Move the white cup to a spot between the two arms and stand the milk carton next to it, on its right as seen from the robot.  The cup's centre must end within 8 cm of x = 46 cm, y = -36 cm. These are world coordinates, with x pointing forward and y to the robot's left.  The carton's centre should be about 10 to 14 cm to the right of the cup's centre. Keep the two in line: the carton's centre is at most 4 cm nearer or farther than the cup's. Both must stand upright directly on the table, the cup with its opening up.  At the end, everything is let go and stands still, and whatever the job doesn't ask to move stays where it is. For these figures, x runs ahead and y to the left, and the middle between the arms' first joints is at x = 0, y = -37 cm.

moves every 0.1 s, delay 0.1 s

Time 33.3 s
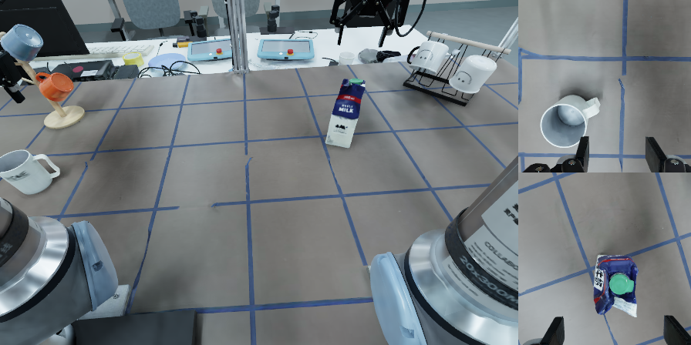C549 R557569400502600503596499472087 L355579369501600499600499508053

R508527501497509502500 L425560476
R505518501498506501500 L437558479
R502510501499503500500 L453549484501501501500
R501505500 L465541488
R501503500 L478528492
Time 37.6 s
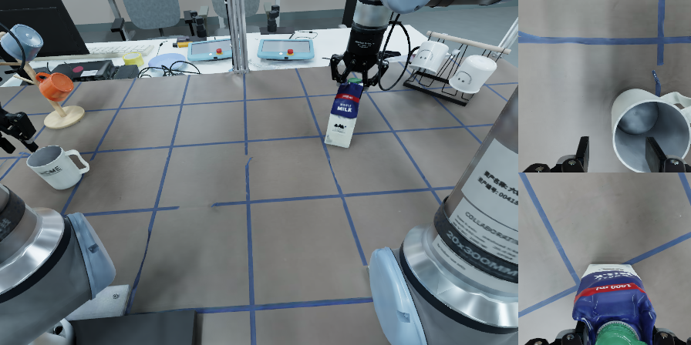C549 R560600402500600500593500464047 L348608363500600500600500507053

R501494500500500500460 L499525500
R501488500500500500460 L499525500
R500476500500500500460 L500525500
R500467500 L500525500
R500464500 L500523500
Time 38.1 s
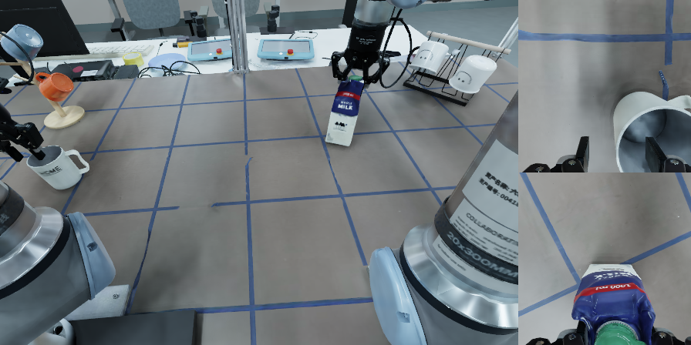C549 R560597402500600500593500464046 L347615362500600500600500507053

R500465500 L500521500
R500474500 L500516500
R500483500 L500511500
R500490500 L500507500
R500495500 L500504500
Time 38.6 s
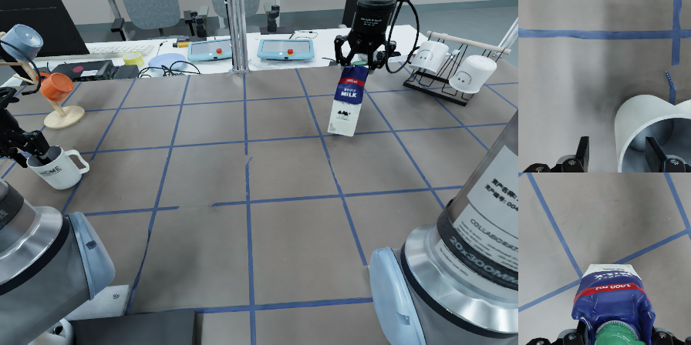C549 R560588402500600500593500464046 L347620362500600500600500507053

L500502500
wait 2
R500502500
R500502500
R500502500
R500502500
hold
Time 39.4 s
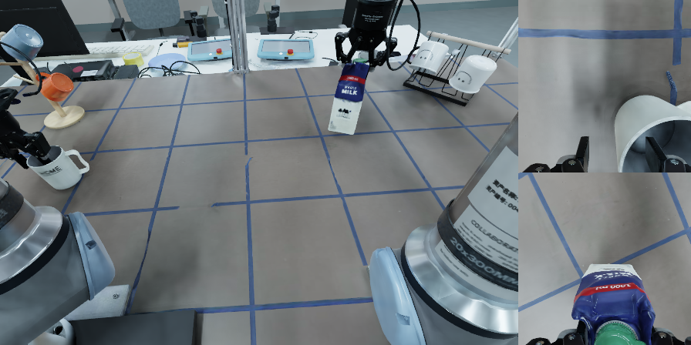C549 R560587402500600500593500464046 L347621362501600500600499507053

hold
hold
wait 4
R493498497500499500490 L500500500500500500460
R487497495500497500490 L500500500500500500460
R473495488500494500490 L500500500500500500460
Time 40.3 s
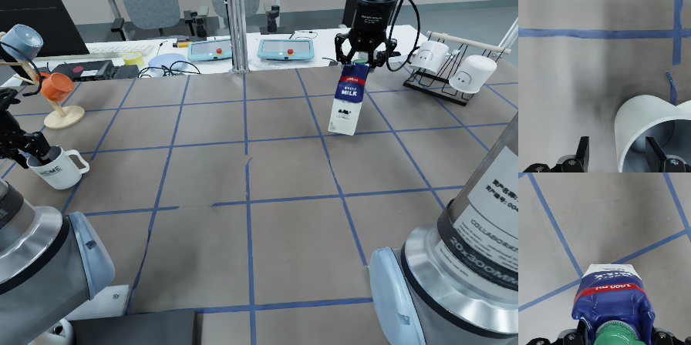C549 R560587402500600500593500464046 L347621362501600500600499507053

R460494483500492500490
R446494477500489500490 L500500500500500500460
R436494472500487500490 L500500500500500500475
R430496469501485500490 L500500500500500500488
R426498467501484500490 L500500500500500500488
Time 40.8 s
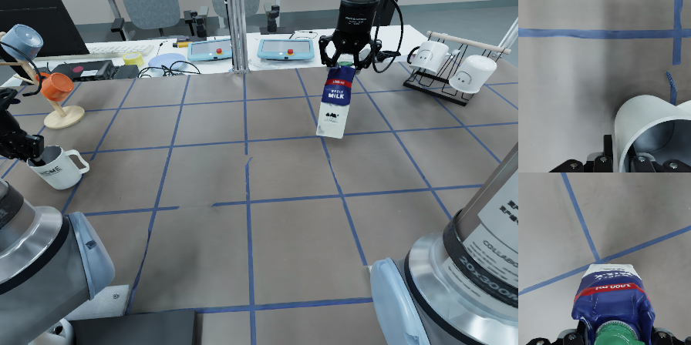C549 R547586396499600500596500473046 L347621362501600500600499507009

R425500467501484499490 L500494500500500500495
R424502467501483499490 L500489500500500500495
R427507468500484499490 L500483500500500500495
R430512470500484500490 L500478500
R441520474500485500490 L500476500
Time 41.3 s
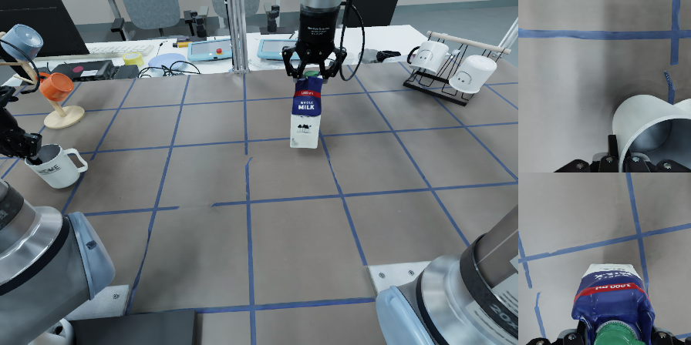C549 R526586386500600500599500489046 L347619362501600500600499507005

R451527479500486500490 L500474500
R465530484500488500490 L500474500
R475531489500489500490 L500473500
R485528493500493500490 L500480500
R491524496500495500490 L500486500
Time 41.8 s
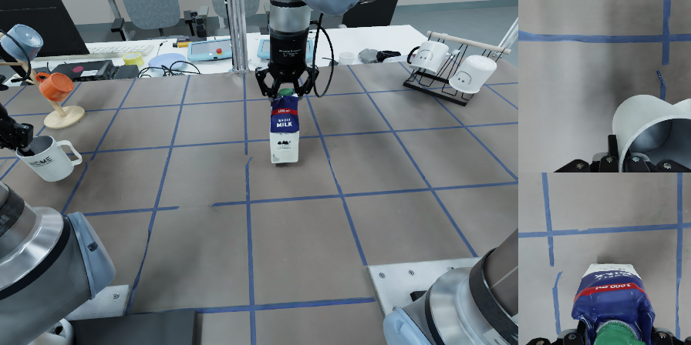C549 R512594379500600500600500503046 L348611362501600500600499507005

R495518497 L500492500
R497513498 L500496500
R498509499 L500498500
R498505499
R499503500
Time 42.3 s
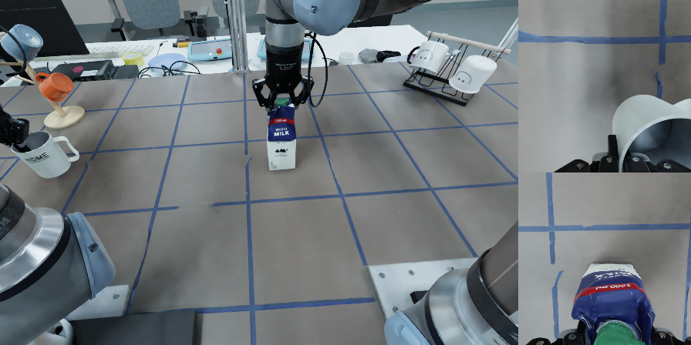C549 R511599379500600500600500506046 L348609362501600500600499507005

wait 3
R499502499
R499502499
R499502499500500500540 L507500500
R499502499500500500540 L514499500
R499502499500500500540 L530497501
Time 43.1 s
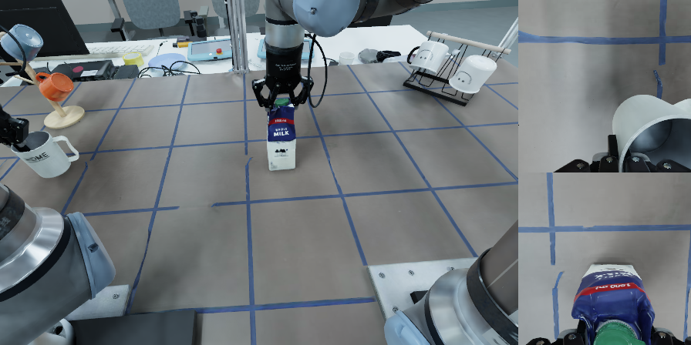C549 R511599379500600500600500506046 L348609363501600500600499507005

R499502498500500500540 L543494502
R499494499500500500536 L562491503
R499488499500500500521 L576489504
R499475499500500500506 L588489504
R499462500 L596489504
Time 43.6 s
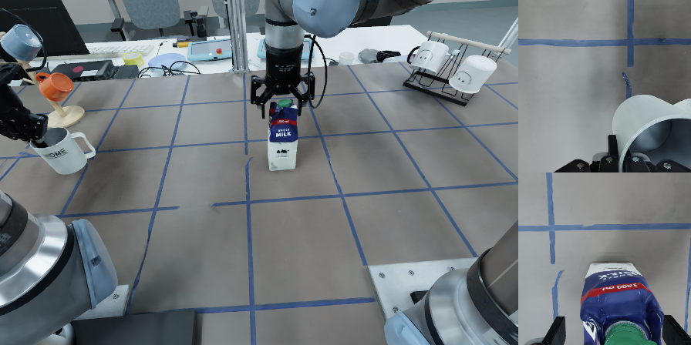C549 R511599378500600500600500506086 L362607364500600500600500506005

R499454500 L601492504
R500449500 L603494504
R502446500 L604498504
R504445500 L605500504
R513448500 L605502504
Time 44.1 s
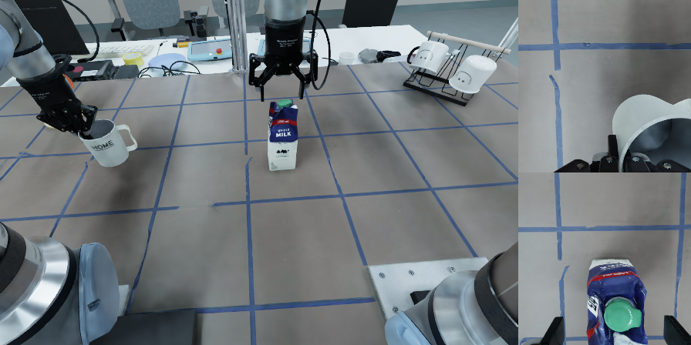C549 R511586378500600500600500506087 L391604367500600500600500506005

R520450501 L605504504
R530457501 L605504505
R537462501 L605505505
R542467501 L605505505
R546470501 L605505505
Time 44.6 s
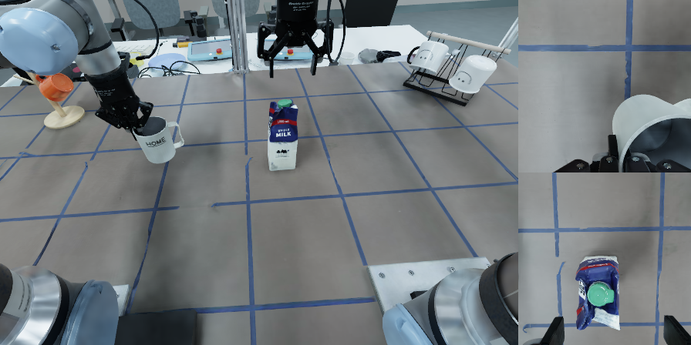C549 R517573379500600500600500506087 L423605370501600500600499506005

R542475501 L603505505
R537479501 L601505505
R526485501 L593509504
R517490500 L585513503
R509493500 L570520502
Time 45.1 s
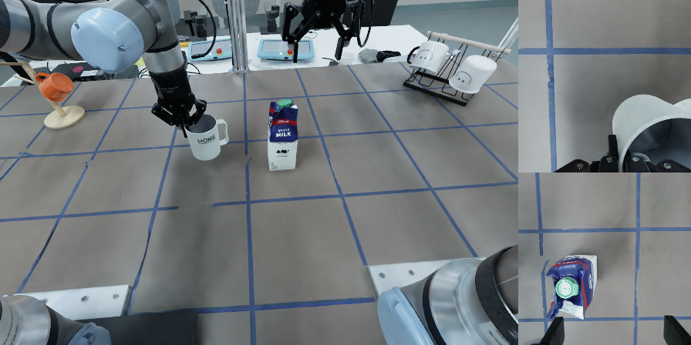C549 R528566380500600500600500506087 L453607373500600500600500506005

R505496500 L557526502
R502497500 L541529501
R501497500 L528531501
R501498500 L517527501
L510524500
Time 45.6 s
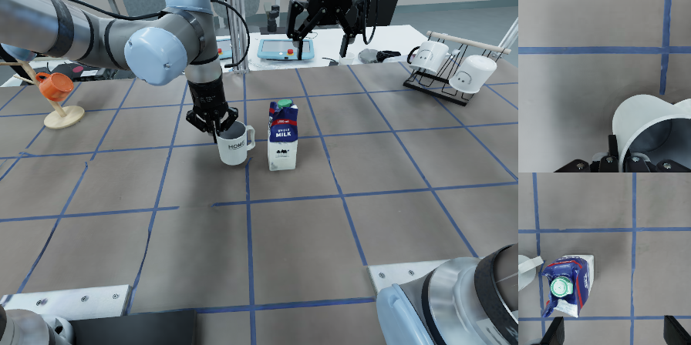C549 R530565380500600500600500506087 L469614374500600500600500506005

L506519500
L503515499
L502510499
L501506499
L501504499
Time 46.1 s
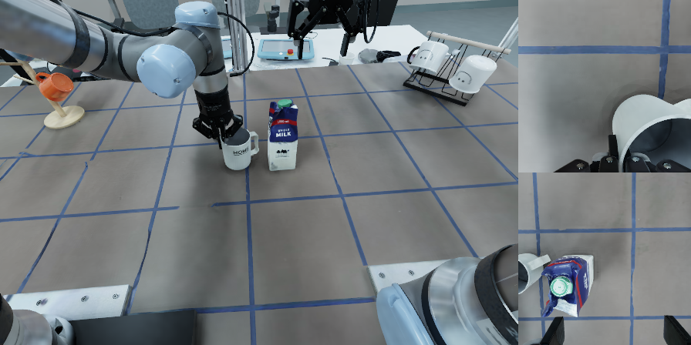C549 R530564380500600500600500506087 L471619375501600500600499506005

L500502499
hold
hold
hold
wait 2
L500500500500500500540
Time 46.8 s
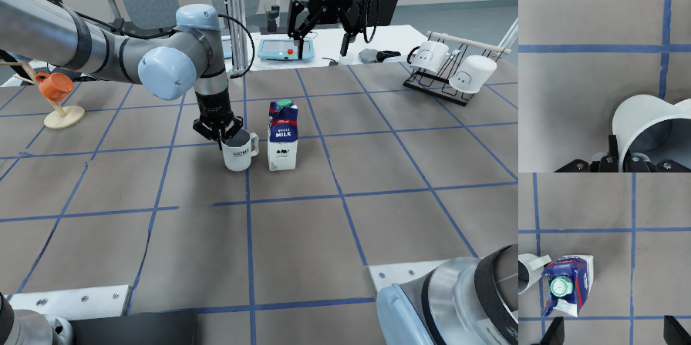C549 R530564380500600500600500506087 L471620375500600500600500507005

L500500500500500500540
L500500500500500500540
L500500500500500500540
L500493500500500500537
L500487500500500500522
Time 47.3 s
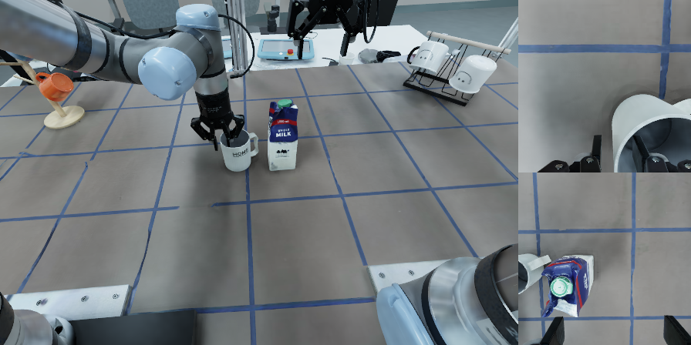C549 R530565380500600500600500506087 L471620375500600500600500507037

L500473500500500500509
L501460501500500500508
L499443501
L498429501
L480424500
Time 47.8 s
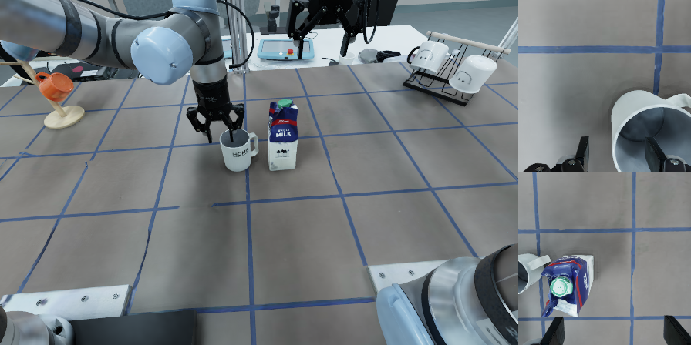C549 R530565380500600500600500506087 L471612374500600499600500507053

L463423500
L450434499
L443445499
L448459499
L455470499
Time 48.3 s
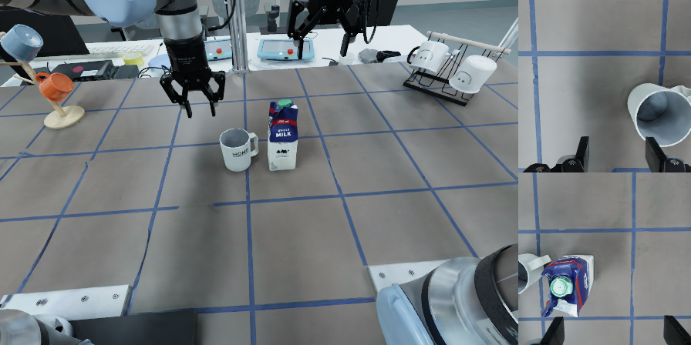C549 R530565380500600500600500506087 L460591374500600499600500507053

L469481499
L481489499
L489494499
L495497500
L498498500
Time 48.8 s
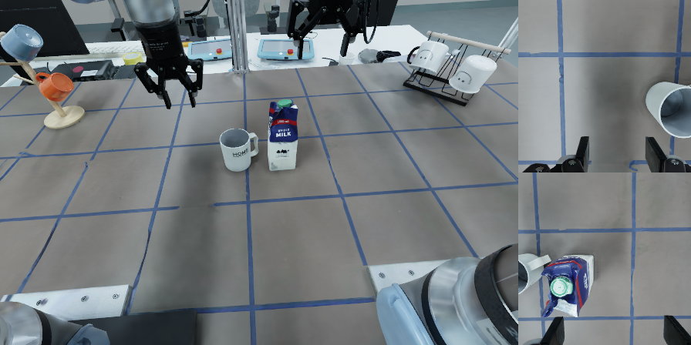C549 R530565380500600500600500506087 L451585373500600499600500507053

hold
hold
hold
hold
hold
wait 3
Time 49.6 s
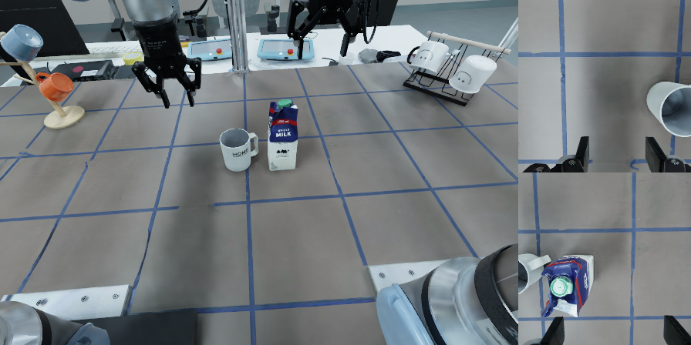C549 R530565380500600500600500506087 L451585373500600499600500507053

hold
hold
hold
hold
hold
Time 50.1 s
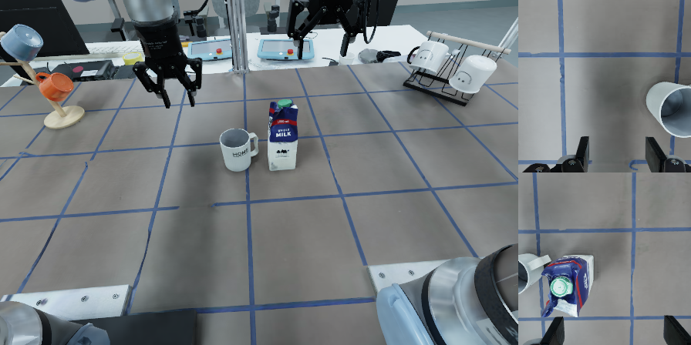C549 R530565380500600500600500506087 L451585373500600500600500507053

hold
hold
hold
hold
hold
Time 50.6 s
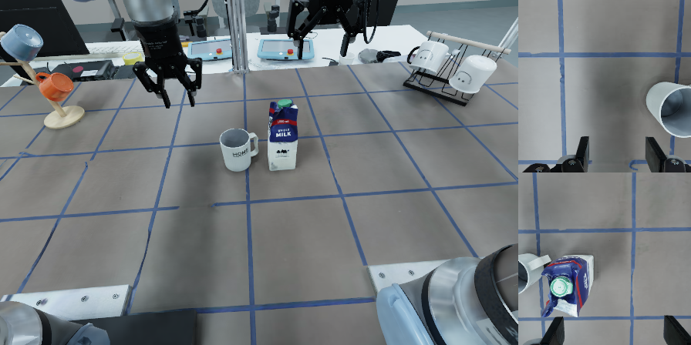C549 R530565380500600500600500506087 L451585373500600500600500507053

hold
hold
hold
hold
hold
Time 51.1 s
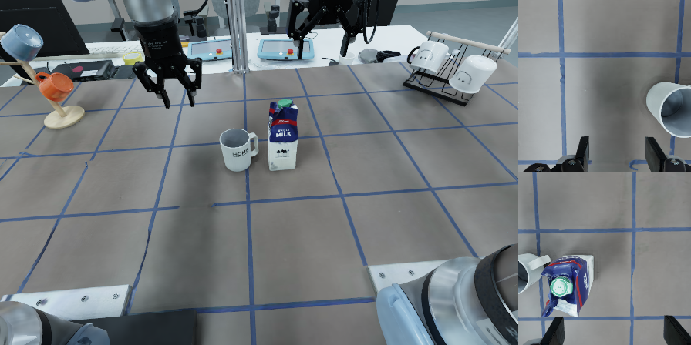C549 R530565380500600500600500506087 L451585373500600500600500507053

done
